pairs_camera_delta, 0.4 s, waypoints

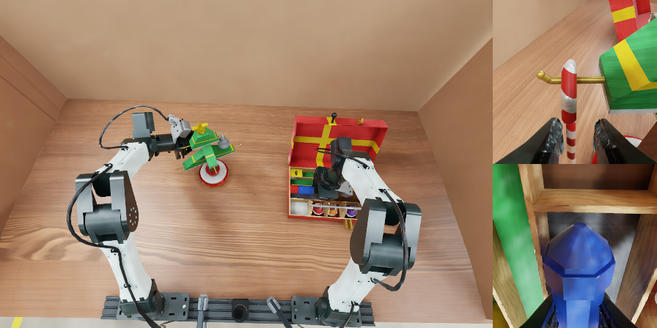R 244 92 872, -19 40 90, -8 90 -42, 27. L -157 -84 843, 90 -14 41, 33 84 -44, 18. Camera 862, -1 -45 -89

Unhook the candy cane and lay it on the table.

R: position x=+0 y=+11 z=+4 rotation rx=-1.4 ry=+0.0 rz=+0.0 grip=-27 | L: position x=-2 y=-3 z=+2 rotation rx=+0.2 ry=-0.9 rz=-0.6 grip=-1
